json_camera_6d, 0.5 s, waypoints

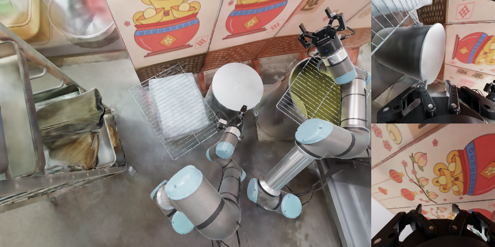R 510 -431 665, -65 -73 -22, -44 12 89, 88. L 324 -73 932, 49 -66 57, 6 -62 -78, 56. Camera 1302, 6 -22 -97
{"right": {"position": [0.510, -0.431, 0.665], "rotation": [0.623, -0.670, 0.404, -0.442, 0.124, 0.888], "gripper": 0.088}, "left": {"position": [0.324, -0.073, 0.932], "rotation": [-0.870, -0.415, 0.265, 0.060, -0.624, -0.779], "gripper": 0.056}}

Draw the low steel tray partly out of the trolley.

{"right": {"position": [0.510, -0.431, 0.665], "rotation": [0.623, -0.669, 0.406, -0.443, 0.126, 0.887], "gripper": 0.087}, "left": {"position": [0.325, -0.060, 0.919], "rotation": [-0.871, -0.415, 0.264, 0.062, -0.625, -0.778], "gripper": 0.056}}
